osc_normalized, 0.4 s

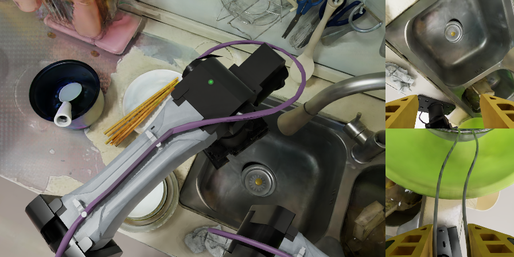R -53 -372 185, -8 -44 -90, -98 18 0, 27. L 259 -52 235, 5 -24 -97, 60 -77 22, 56. Camera 69 22 809, 35 1 -94, 6 -100 1

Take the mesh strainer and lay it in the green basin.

[0.003, 0.001, -0.032, -0.004, 0.002, 0.002, 1.00, 0.000, 0.000, 0.000, 0.000, 0.000, 0.000, -0.23]
